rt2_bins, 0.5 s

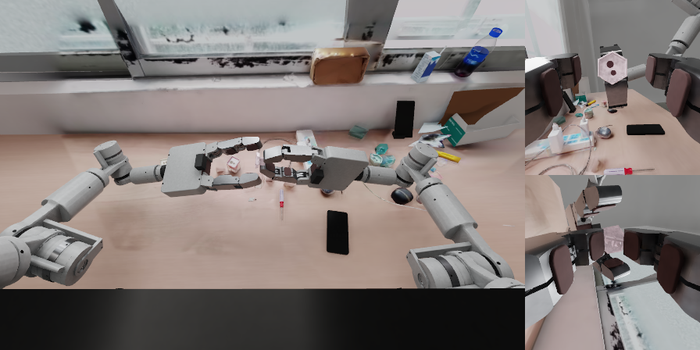R 462 -4 255, -1 97 23, 9 -23 97, 25. L 461 13 259, -4 -96 28, -99 1 -12, 102. Base. Head 0 58. Camera 65 -1 822, 53 0 -85, 0 -100 0

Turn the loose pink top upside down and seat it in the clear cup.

0 128 128 128 128 128 128 193 131 129 130 117 125 127 3 128 128 128 128 128
